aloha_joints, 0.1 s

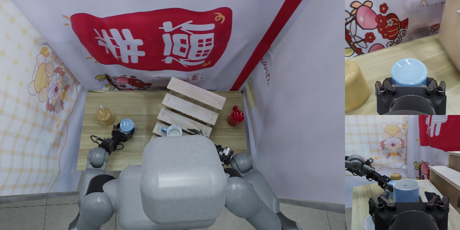R joints 61 -51 -138 124 25 14 -42, 249 -94 202, 49 85 -21, 87 -50 1, 89. L joints -85 63 143 -113 -8 20 26, 366 218 55, 71 -41 -56, -51 -86 -1, 78. Camera 23 -17 1331, 29 -2 -96, -6 -100 0
[-1.478, 1.096, 2.494, -1.969, -0.137, 0.341, 0.462, 0.87, 1.063, -0.885, -2.406, 2.170, 0.431, 0.248, -0.732, 0.99]

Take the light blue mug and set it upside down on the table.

[-1.478, 1.097, 2.495, -1.963, -0.137, 0.349, 0.461, 0.71, 1.061, -0.885, -2.405, 2.166, 0.429, 0.247, -0.730, 1.00]
